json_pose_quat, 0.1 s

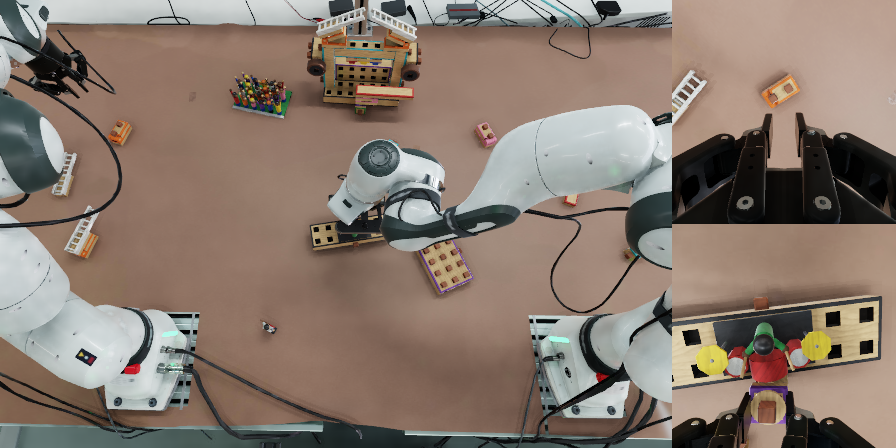R 324 25 76, 10 9 -99, -5 99 9, 31. L 583 708 210, 8 1 -100, 64 -77 5, 23. Camera -49 58 1044, 33 1 -95, 1 -100 -1
{"right": {"position": [0.324, 0.025, 0.076], "rotation": [0.051, -0.021, 0.997, 0.046], "gripper": 0.031}, "left": {"position": [0.583, 0.708, 0.210], "rotation": [0.011, 0.939, 0.342, 0.037], "gripper": 0.023}}

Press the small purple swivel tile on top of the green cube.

{"right": {"position": [0.321, 0.023, 0.078], "rotation": [0.047, -0.021, 0.998, 0.045], "gripper": 0.000}, "left": {"rotation": [0.011, 0.939, 0.342, 0.038]}}
